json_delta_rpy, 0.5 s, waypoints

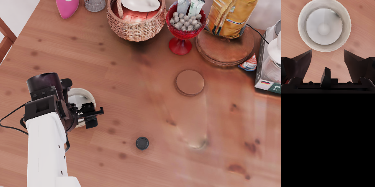R 350 209 100, 33 5 -94, 41 -91 9, 61. Camera 139 -14 766, 44 10 -89, 23 -97 0

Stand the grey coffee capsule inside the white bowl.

{"arm": {"position": {"x": -8.5, "y": -168.8, "z": -26.3}, "rotation": {"roll": 4.3, "pitch": 1.7, "yaw": -18.7}, "grip": 0.71}}
